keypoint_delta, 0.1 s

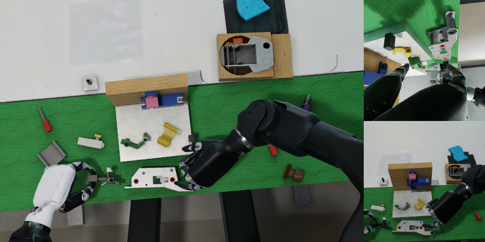R 5 1130 52, -73 66 17, -25 -3 -97, 65, tips 6 84 175, 8 166 187, -6 94 121, -25 98 124, -43 98 120. L -197 1163 22, 70 71 8, -6 -5 100, 15, tips 4 119 162, 5 160 167, 14 113 108, 34 116 106, 51 119 104. Camera 1218, 0 99 13, 100 0 0

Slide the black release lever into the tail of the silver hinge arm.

R500503500500499505506508488t500501500i500499500l500500500 L500500500501501486499500515t500499500i500501500
